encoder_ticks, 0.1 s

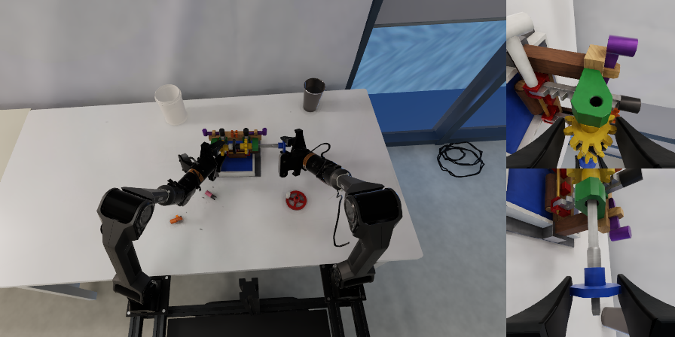R joints 10 101 -45 -47 -31 -40, 431 -156 137, 76 47 -44, 52 -3 85, 46. L joints -24 110 -43 14 -53 -105, 429 64 138, 81 -55 -19, 23 0 97, 53. Camera -124 -39 979, 49 0 -87, -5 -100 -3
2166,3196,1533,1508,1698,1595,46,1772,3296,1553,2203,1449,849,53

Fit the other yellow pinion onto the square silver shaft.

2165,3196,1533,1508,1698,1595,0,1775,3298,1548,2198,1449,851,13
